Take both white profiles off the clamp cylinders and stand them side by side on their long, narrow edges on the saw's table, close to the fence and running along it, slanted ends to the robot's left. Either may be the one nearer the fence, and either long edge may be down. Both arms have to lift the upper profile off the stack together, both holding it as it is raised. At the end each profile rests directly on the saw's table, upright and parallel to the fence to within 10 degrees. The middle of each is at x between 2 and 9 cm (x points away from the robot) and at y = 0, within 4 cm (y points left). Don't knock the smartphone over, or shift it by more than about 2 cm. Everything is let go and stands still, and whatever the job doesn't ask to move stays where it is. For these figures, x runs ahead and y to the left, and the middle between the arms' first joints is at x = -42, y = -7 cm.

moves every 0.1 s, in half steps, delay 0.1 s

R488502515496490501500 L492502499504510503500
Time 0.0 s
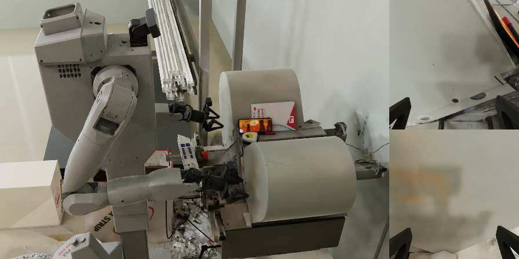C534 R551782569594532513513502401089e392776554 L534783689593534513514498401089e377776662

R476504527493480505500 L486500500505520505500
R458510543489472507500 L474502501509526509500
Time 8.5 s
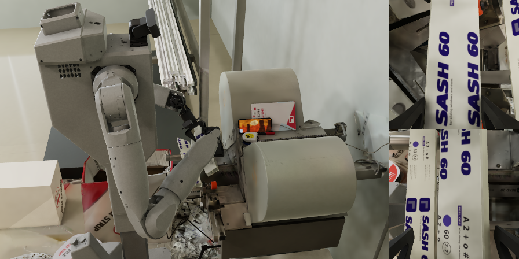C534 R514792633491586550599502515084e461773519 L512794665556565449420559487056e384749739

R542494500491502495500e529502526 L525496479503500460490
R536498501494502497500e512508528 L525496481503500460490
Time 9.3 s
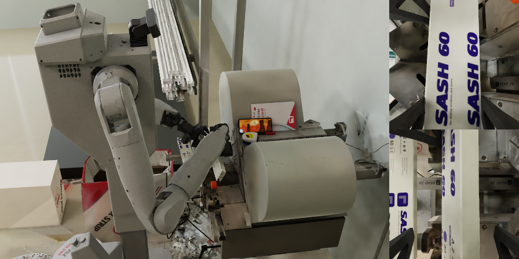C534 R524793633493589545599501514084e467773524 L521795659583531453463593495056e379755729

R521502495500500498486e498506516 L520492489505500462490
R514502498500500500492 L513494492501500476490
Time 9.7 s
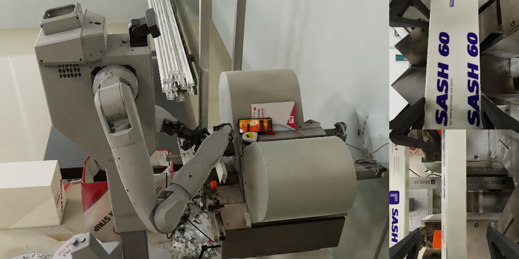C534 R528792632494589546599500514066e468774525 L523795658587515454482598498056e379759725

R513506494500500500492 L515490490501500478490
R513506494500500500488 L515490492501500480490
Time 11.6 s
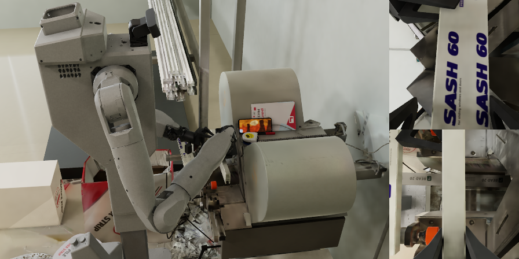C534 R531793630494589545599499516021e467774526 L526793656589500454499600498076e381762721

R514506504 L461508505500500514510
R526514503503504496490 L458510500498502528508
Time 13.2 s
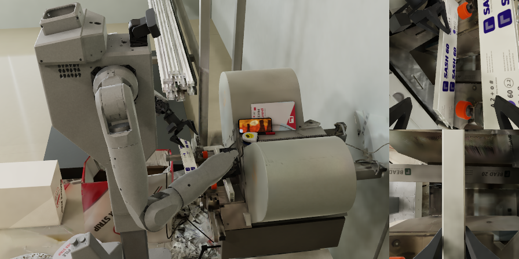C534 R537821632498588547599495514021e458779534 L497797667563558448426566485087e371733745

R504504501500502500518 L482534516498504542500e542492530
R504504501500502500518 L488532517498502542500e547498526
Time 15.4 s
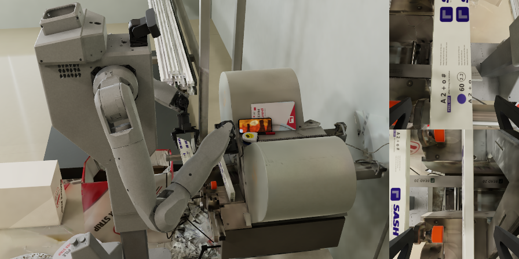C534 R529788631493589545599500515084e468774527 L492807667509579439401499484087e392741749

R496482497
R498484498
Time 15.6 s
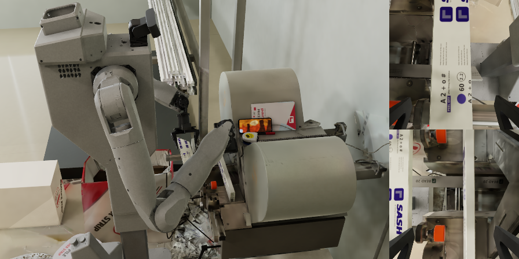C534 R529786631493589545599500515084e469774527 L492807667509579439401499484087e392741749

R500490498e516490488
R502492498e513490490
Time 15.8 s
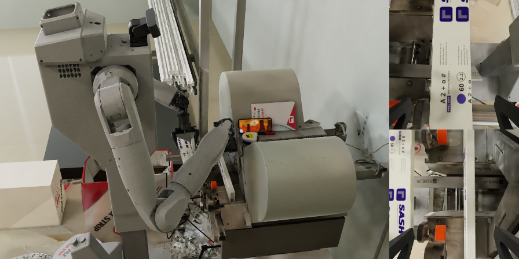C534 R528786631493589545599500515084e469774526 L492807667509579439401499484087e392741749

R507494495
R506494497
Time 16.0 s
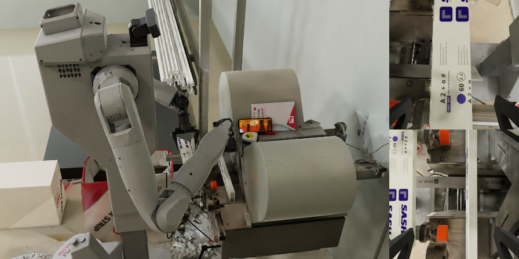C534 R527786631492589545599501515084e470773525 L492807667509579439401499484087e392741749

R506494499
R506494499
R504496499
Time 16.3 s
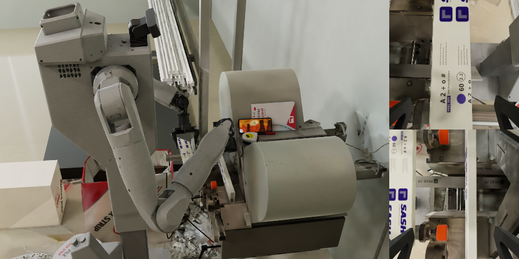C534 R528785631493589545599501515084e470773525 L492807667509579439401499484087e392741749

R504498499
hold
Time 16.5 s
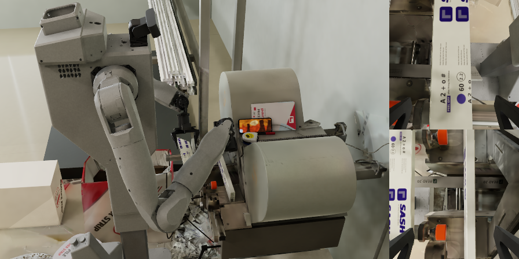C534 R528785631493589545599500515084e470773525 L492807667509579439401499484087e392741749

hold
L503512494
L506524487
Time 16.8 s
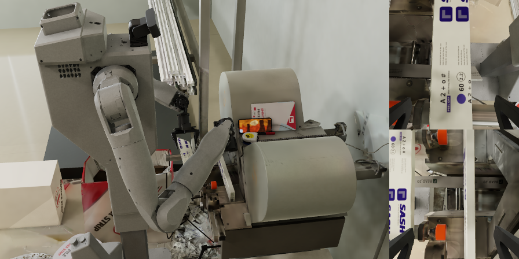C534 R528785631493589545599500515084e470773525 L492807667509579439401499484087e392742749

L509532479
L512532471
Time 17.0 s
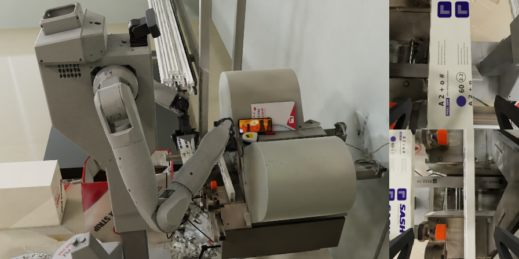C534 R528785631493589545599500514084e470773525 L492810667508579440401499485087e392743748

L512530473498498498491
L511526475498498498491
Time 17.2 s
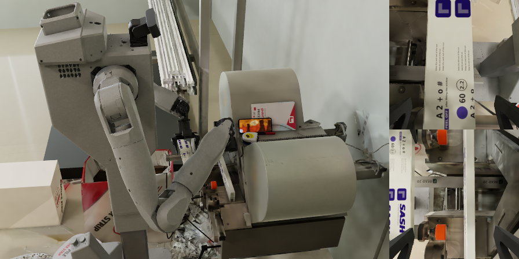C534 R528785631493589545599500514084e470773525 L492814664508579439401498485085e393747745

L506518483498500498485
L506510487498500498490
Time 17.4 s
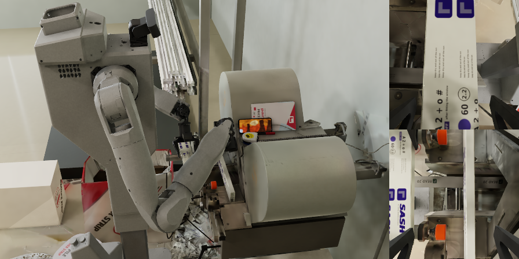C534 R528785631493589545599500514084e470773525 L493817662509579439401499484075e394749743

L505504493500500500460
L504500497500500500460
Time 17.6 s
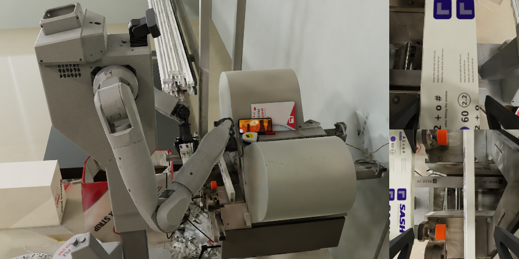C534 R528785631493589545599500514084e470773525 L493818661509579439401499484061e394750742

L502498498500500500460
L500498500500500500460
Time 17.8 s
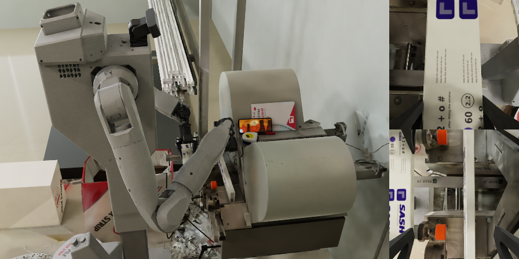C534 R528785631493589545599500514084e470773525 L493818661509579439401499484056e394750742

L500496498498500500460
L502496500
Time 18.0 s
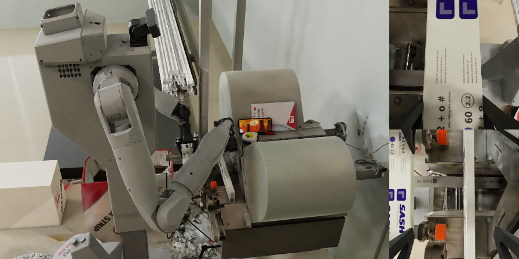C534 R528785631493589545599500514084e470773525 L493818661509579439401499484056e394750742

L500482498
L502468498
L510448499
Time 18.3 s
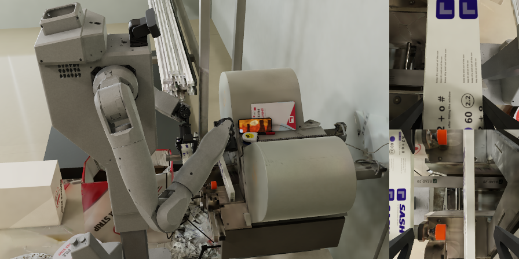C534 R528785631493589545599500514084e470773525 L493818661509579439401499484056e394750742

L516434500
L530434502
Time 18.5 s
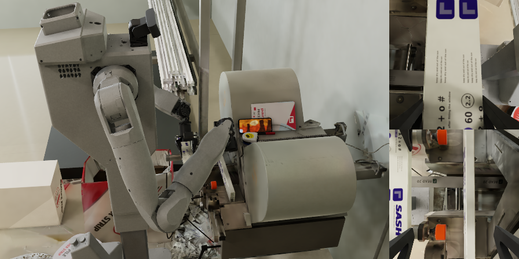C534 R528785631493589545599500514084e470773525 L493813661508579439401497484056e395749743

L538440503
L526462501
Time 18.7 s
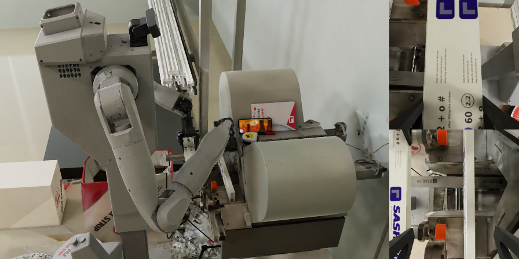C534 R528785631493589545599500514084e470773525 L496807661508579439401497484056e397749745

L514480500
L502492498
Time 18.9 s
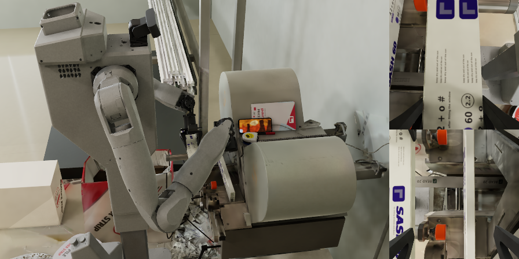C534 R528785631493589545599500514084e470773525 L499804661509579439401498484056e399749745

L498496498
L498496498
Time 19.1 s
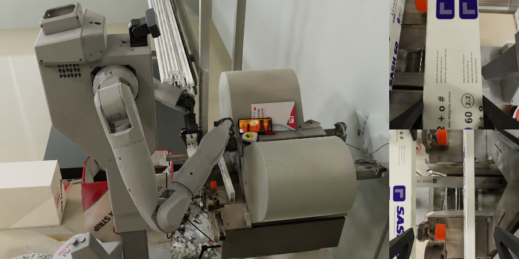C534 R528785631493589545599500514084e470773525 L499804661509579439401499484056e399749745

L498496498
L500496498
L500496498
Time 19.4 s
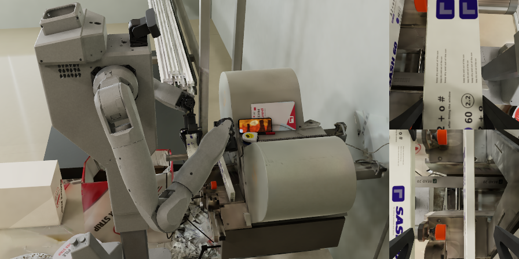C534 R528785631493589545599500514084e470773525 L499804661509579439401498484056e399749745

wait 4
L508498497504500482490
L515498494507498467490
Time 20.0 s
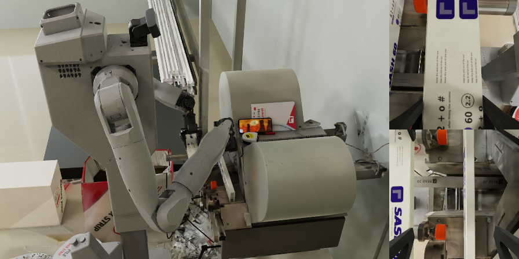C534 R528785631493589545599500514084e470773525 L499803661510579439401501484056e398748745

L520498489507500463490
L516502484505502466490
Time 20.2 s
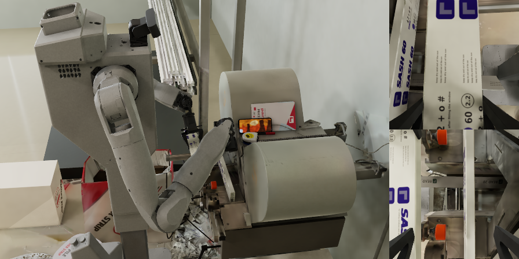C534 R528785631493589545599500514084e470773525 L502802661520578441402512483056e396748745

L530498484507500463490
L535494482507498461490
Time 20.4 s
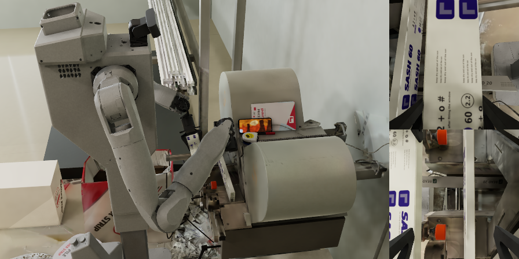C534 R528785631493589545599500514084e470773525 L504803660531577444405527485056e394748744

Re509492491 L533494476505500462490
Re509492491 L531496476503500462490
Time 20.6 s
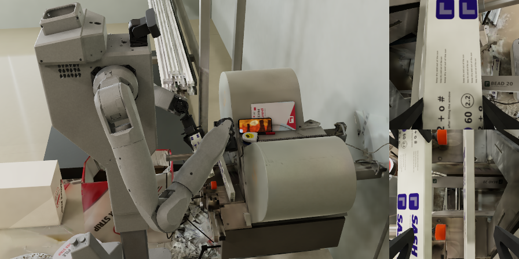C534 R528785631493589545599500514084e471772525 L509802659542573446410541486056e392749743

R500502498 L535496478505498462490
R498506502 L535498480505498462490
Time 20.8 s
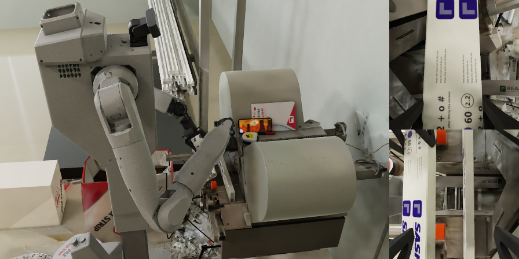C534 R529785630493589545599500514084e472772524 L511801657549569446415550487056e391750742

R496514501 L535498482505500462490
R498518502 L532496486505498460490
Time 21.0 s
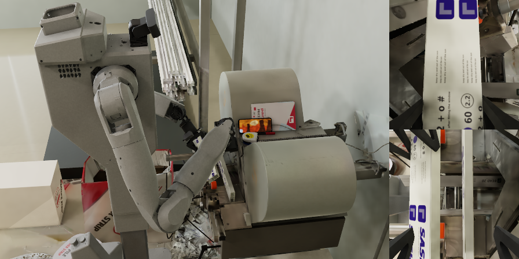C534 R529785630494589545599499514084e472772524 L515801655560561448424564488056e390752739

R496526503 L526498487507498461490
R494528503 L524498487505498460490
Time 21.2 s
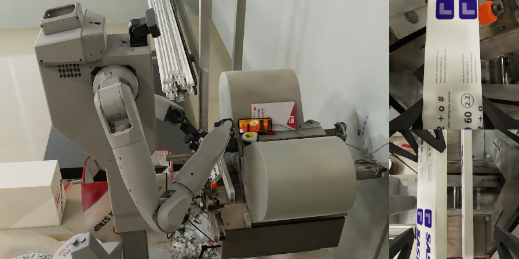C534 R529786630494589545599499514084e471772524 L518801654568553450434574490056e389754737

R494528503 L520500489505500462490
R496526503 L518500488505498462490
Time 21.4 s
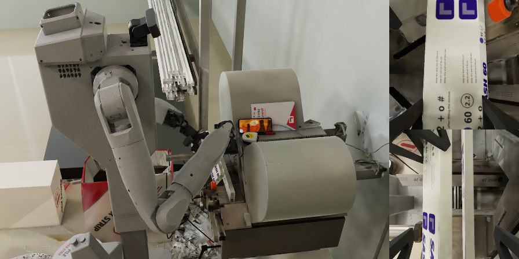C534 R529789630494589545599499514084e470773524 L521800653575545451445583491056e388755735

R496526503 L517498490505498460490
R496524503 L519498491505498460490
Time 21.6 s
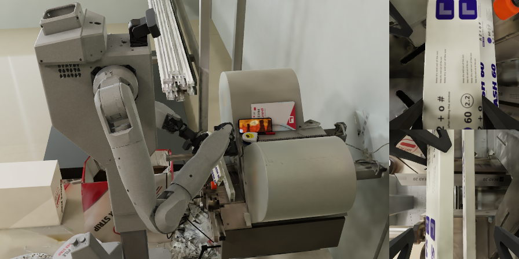C534 R529790630494589545599499514084e469773524 L521801652579538452453588493056e387756733

R496522501502500502486 L517500490507500463490
R496520501502500502486 L519496491507500467490
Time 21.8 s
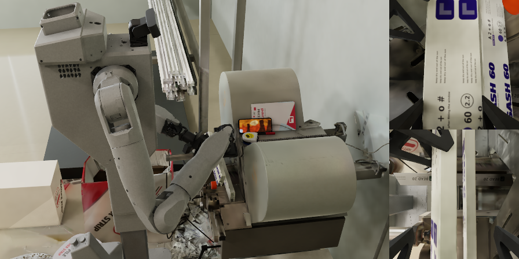C534 R529793630494589545599499514081e467774524 L523800651585525453469595495056e387758730

R498514502500500502492 L515494492503498474490
R496514503500500502486 L515492494501498476490
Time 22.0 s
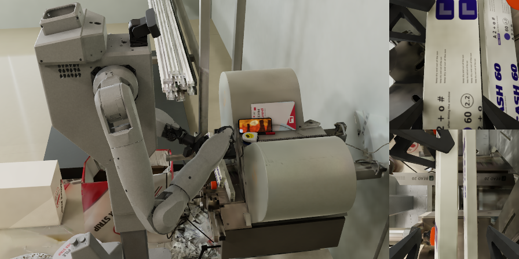C534 R529795630494589545599500514069e466774525 L525801650587518453479598498056e387760728

R497514504502500500486 L513492494502498472490
R497512506502500500492 L511496495503498480490
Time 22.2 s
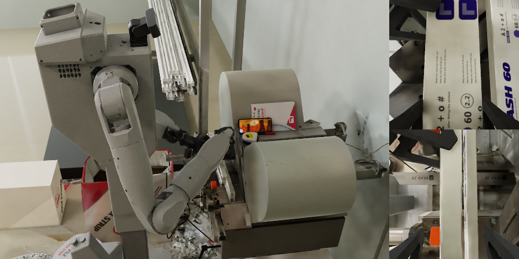C534 R529795630494589545599500513058e466774525 L526800650588511454487599498056e387761727

R494512503502498502488 L507498495502500486490
R496510503500498502488 L504494497502500484490
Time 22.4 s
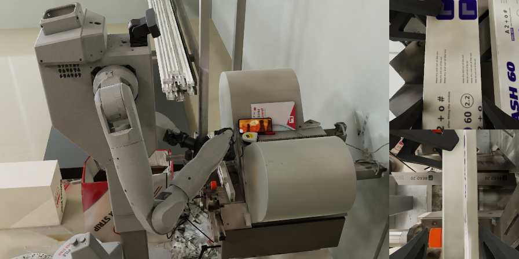C534 R529797630494589545599500514051e465774525 L527800650588507454492600499056e388762725

R496506503500500500460e488508511 L504494499502500488490
R497504504500500500460e486508512 L504496499
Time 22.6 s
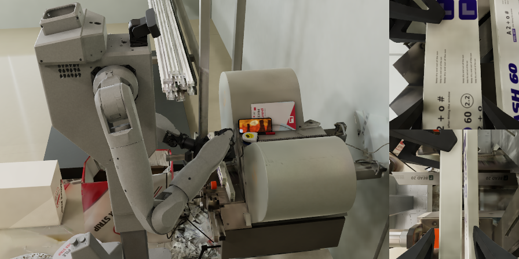C534 R529797630494589545599500514034e465775525 L527800650588503453496600500056e388763725

R493502505502500502472 L503492496
R497502506502498500480 L501492496
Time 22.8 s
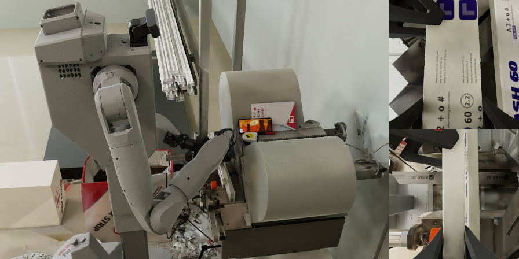C534 R529798630493589544599501513021e464775526 L527800650589503454497600501056e388763725

R495500505502498500480 L501492494
R495500505502498500480 L501492494
R497500504 L501492496
